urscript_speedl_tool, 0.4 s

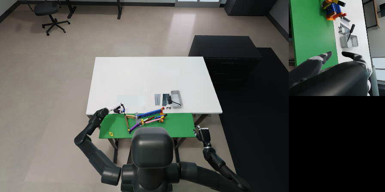R 398 1077 421, -43 52 74, 12 -78 61, 21, tips 2 92 166, 2 133 185, -10 96 122, -27 101 119, -48 106 117. L -168 1116 592, 71 69 -17, 23 0 97, 13, tips -4 107 162, -3 142 170, 7 110 114, 24 113 115, 42 111 114. Camera 1249, 1 83 56, 100 -1 0

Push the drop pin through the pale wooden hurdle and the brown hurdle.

speedl(in_tool([0.000, 0.000, 0.000, 0.00, 0.00, 0.00]), a=5) # right
rq_move(184) # right
set_thumb([0.000, 0.000, 0.000]) # right
set_index([0.000, 0.000, 0.000]) # right
set_middle([0.000, 0.000, 0.000]) # right
set_ring([0.000, 0.000, 0.000]) # right
set_little([0.000, 0.000, 0.000]) # right
speedl(in_tool([-0.002, -0.005, -0.001, -0.01, 0.03, 0.01]), a=5) # left
rq_move(255) # left
set_thumb([0.000, 0.000, 0.000]) # left
set_index([0.000, 0.000, 0.000]) # left
set_middle([0.000, 0.000, 0.000]) # left
set_ring([0.000, 0.000, 0.000]) # left
set_little([0.000, 0.000, 0.000]) # left
